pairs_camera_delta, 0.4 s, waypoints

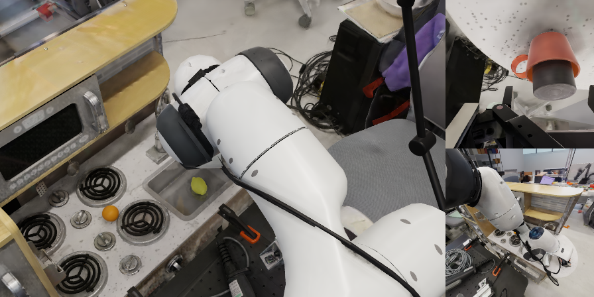R 53 -86 1391, 14 3 99, -98 -17 14, 74. Camera 1073, 0 -65 -76

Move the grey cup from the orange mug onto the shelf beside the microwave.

position x=-3 y=+0 z=+18 rotation rx=+0.2 ry=-0.7 rz=-0.7 grip=-40
